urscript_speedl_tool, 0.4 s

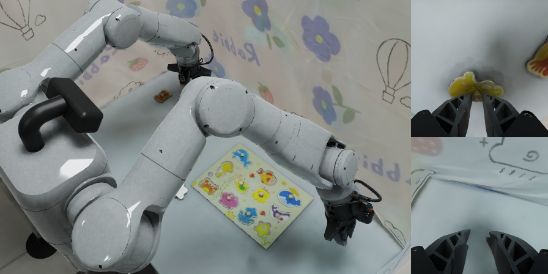R 344 985 451, 33 91 -26, -60 -1 -80, 26. L -54 1075 1074, 4 98 20, -98 0 21, 11. Camera 1112, 0 79 62, 100 0 0

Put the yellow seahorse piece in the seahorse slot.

speedl(in_tool([0.000, 0.000, 0.000, 0.00, 0.00, 0.00]), a=5) # right
rq_move(169) # right
speedl(in_tool([0.109, -0.070, -0.076, -0.05, 0.00, -0.24]), a=5) # left
rq_move(255) # left
